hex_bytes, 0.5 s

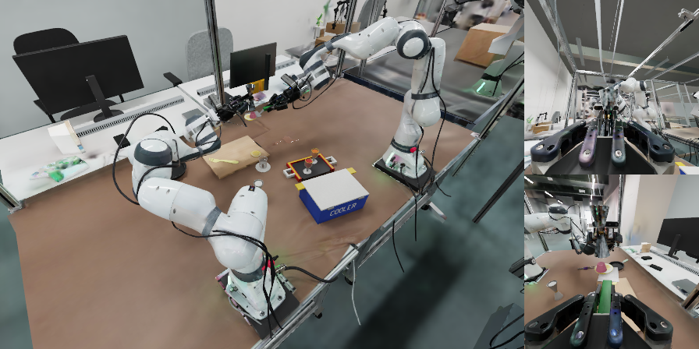R 33 674 1182, -85 35 -40, -43 -1 90, 20. L -55 579 1119, 84 -39 38, 42 0 -91, 21. Camera 964, 0 70 72, 100 0 0

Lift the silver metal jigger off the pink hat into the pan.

8047F77FA800800800FFF9AD7E95E18337F379DFFF
